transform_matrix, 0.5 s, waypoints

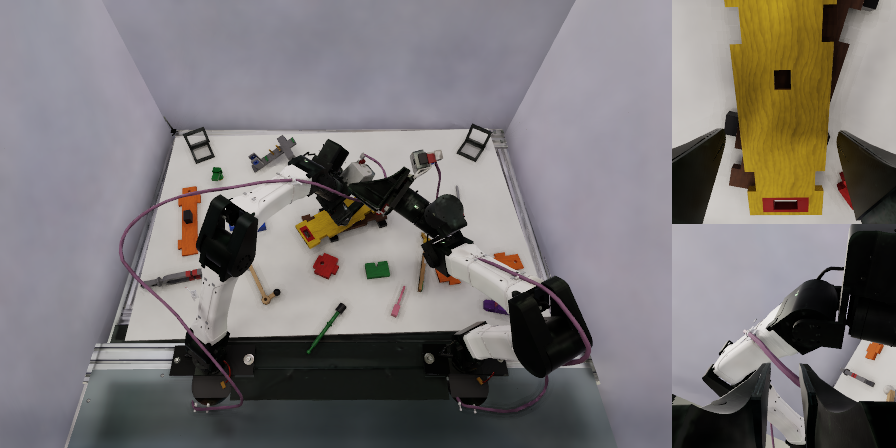R 289 -40 320, 53 80 26, 47 -2 -88, 24. L 396 -1 76, 27 -42 -87, -85 -53 -1, 94. Camera -184 -1 961, 51 1 -86, 0 -100 -1
right matrix: 0.703 0.470 0.533 0.289 -0.594 -0.022 0.804 -0.040 0.390 -0.882 0.264 0.320; gripper: 0.024
left matrix: 0.453 -0.851 0.266 0.396 -0.739 -0.525 -0.422 -0.001 0.498 -0.006 -0.867 0.076; gripper: 0.094

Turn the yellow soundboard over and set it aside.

right matrix: 0.698 0.478 0.533 0.289 -0.597 -0.022 0.802 -0.040 0.395 -0.878 0.270 0.321; gripper: 0.025
left matrix: 0.466 -0.845 0.263 0.395 -0.732 -0.535 -0.421 -0.004 0.496 0.004 -0.868 0.059
